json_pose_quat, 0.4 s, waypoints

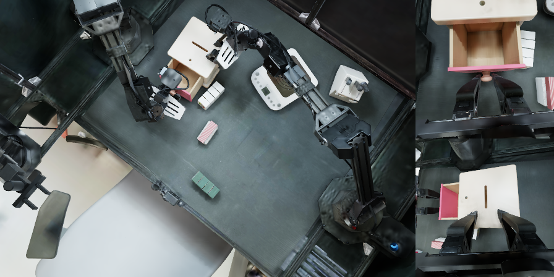R 114 172 125, -21 62 -76, 98 9 -20, 42. L -55 203 48, 58 8 -81, 10 -99 -3, 22. Camera -243 -85 1218, 12 9 -99, 61 -79 0
{"right": {"position": [0.114, 0.172, 0.125], "rotation": [0.312, -0.656, -0.669, -0.156], "gripper": 0.042}, "left": {"position": [-0.055, 0.203, 0.048], "rotation": [0.028, -0.950, -0.044, -0.308], "gripper": 0.022}}

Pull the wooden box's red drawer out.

{"right": {"position": [0.113, 0.167, 0.122], "rotation": [0.304, -0.659, -0.673, -0.147]}, "left": {"position": [-0.082, 0.196, 0.050], "rotation": [0.022, -0.950, -0.041, -0.308], "gripper": 0.011}}
